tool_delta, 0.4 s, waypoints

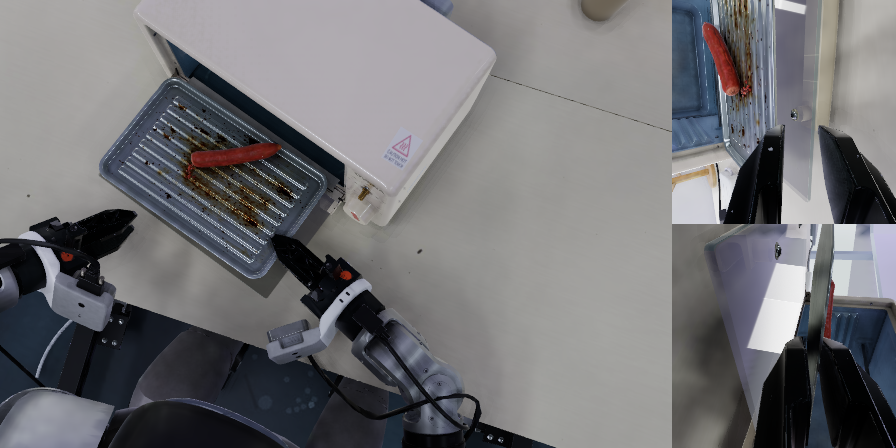R -59 757 127, -72 19 67, -13 -98 13, 7. L -222 754 147, 67 56 49, -34 81 -47, 20. Camera 822, 0 98 19, 100 0 0

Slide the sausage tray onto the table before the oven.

R533505474497502497493 L462532508495501499484
